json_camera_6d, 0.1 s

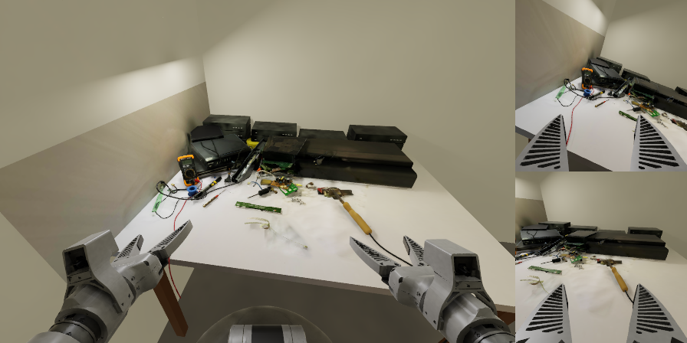R 293 169 500, 1 -20 98, 100 -2 -1, 118. L -224 146 499, 2 -24 97, 95 -29 -9, 119. Base. Camera 586, 0 -84 -54
{"right": {"position": [0.293, 0.169, 0.500], "rotation": [-0.023, -0.979, -0.203, 1.000, -0.021, -0.011], "gripper": 0.118}, "left": {"position": [-0.224, 0.146, 0.499], "rotation": [-0.308, -0.925, -0.224, 0.951, -0.295, -0.093], "gripper": 0.119}, "base": [0.000, 0.000, 0.000]}

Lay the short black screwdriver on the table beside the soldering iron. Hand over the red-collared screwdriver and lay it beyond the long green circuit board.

{"right": {"position": [0.293, 0.169, 0.500], "rotation": [-0.023, -0.979, -0.203, 1.000, -0.021, -0.011], "gripper": 0.118}, "left": {"position": [-0.224, 0.146, 0.499], "rotation": [-0.308, -0.925, -0.224, 0.951, -0.294, -0.093], "gripper": 0.119}, "base": [0.010, -0.002, 0.005]}
